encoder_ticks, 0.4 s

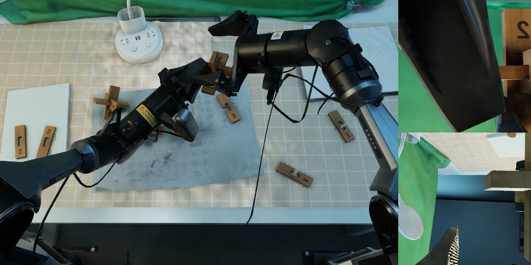R joints 19 96 -88 56 57 101, 363 -12 306, 27 82 -51, -96 26 -9, 99. L joints -37 94 -43 14 -55 77, 360 2 262, 69 -71 13, 2 -16 -99, 24. Camera -21 -4 855, 38 1 -92, 2 -100 0
2264,3138,1044,2683,2694,3202,99,1627,3117,1559,2212,1418,2919,24

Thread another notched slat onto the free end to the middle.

2263,3135,1050,2667,2695,3205,99,1636,3117,1556,2212,1403,2913,0
